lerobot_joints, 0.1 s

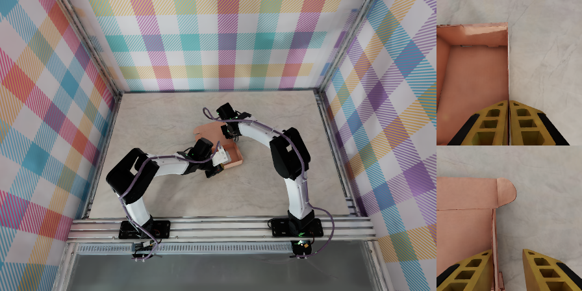R joints 35 120 91 -36 17 13, 435 -67 70, 48 -2 -87, 26 -95 17, 29. L joints -42 101 47 2 20 23, 264 -8 37, 20 -63 -75, -95 -30 0, 1. Camera -162 0 963, 50 0 -86, -1 -100 -1
{"right_j1.pos": 34.7, "right_j2.pos": 120.4, "right_j3.pos": 91.3, "right_j4.pos": -36.4, "right_j5.pos": 17.3, "right_j6.pos": 12.9, "right_grip.pos": 31, "left_j1.pos": -41.9, "left_j2.pos": 101.1, "left_j3.pos": 47.2, "left_j4.pos": 2.0, "left_j5.pos": 19.6, "left_j6.pos": 23.4, "left_grip.pos": 1}

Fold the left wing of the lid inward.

{"right_j1.pos": 34.6, "right_j2.pos": 118.6, "right_j3.pos": 90.8, "right_j4.pos": -36.4, "right_j5.pos": 15.4, "right_j6.pos": 11.6, "right_grip.pos": 30, "left_j1.pos": -41.9, "left_j2.pos": 101.1, "left_j3.pos": 47.2, "left_j4.pos": 2.0, "left_j5.pos": 19.6, "left_j6.pos": 23.4, "left_grip.pos": 0}
